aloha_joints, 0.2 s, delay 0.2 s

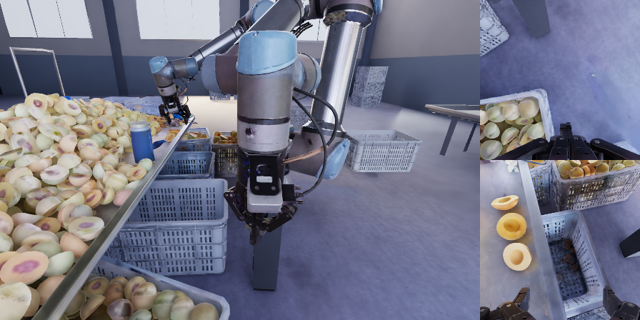R joints -256 -80 111 -110 -110 -64, 441 -149 526, -8 -37 -93, -99 17 2, 88. L joints 150 -105 135 -120 -90 -2, 50 656 520, 1 1 -100, -89 46 -1, 0. Camera 62 991 804, 5 -92 -38, -100 -6 1
[2.620, -1.831, 2.359, -2.100, -1.573, -0.031, 0.00, -4.464, -1.395, 1.929, -1.921, -1.920, -1.115, 1.00]

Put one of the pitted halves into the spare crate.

[2.620, -1.831, 2.359, -2.100, -1.573, -0.031, 0.00, -4.568, -1.088, 1.636, -1.825, -1.949, -0.869, 1.00]
